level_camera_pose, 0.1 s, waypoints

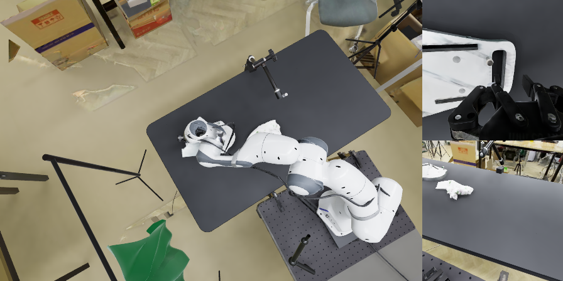R -126 1237 290, -20 98 9, -98 -19 -11, 41. Camera 1300, 0 97 22, 100 0 0
R469809323480598509402481489041

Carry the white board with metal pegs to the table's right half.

R467812323480598509402482488041
